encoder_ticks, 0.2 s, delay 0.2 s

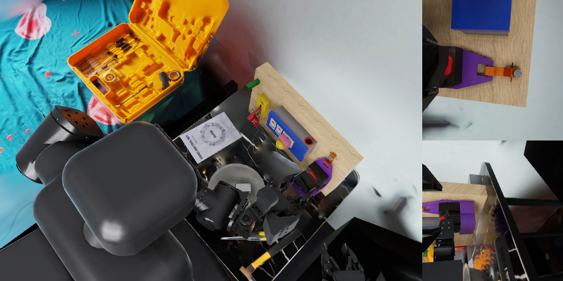R joints -37 -92 85 -113 120 20 -15, 383 -294 131, 59 69 -42, -76 65 -1, 42. L joints -26 7 -81 -80 32 -14 66, 468 -118 109, 99 -12 -4, -11 -99 8, 50. Camera 33 -205 1086, 30 34 -89, 75 -66 0
1628,998,3020,758,3410,2277,1874,42,1757,2126,1132,1142,2413,1886,2797,50

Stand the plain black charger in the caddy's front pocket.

1628,998,3020,758,3410,2277,1874,42,1761,2122,1134,1156,2422,1883,2789,8
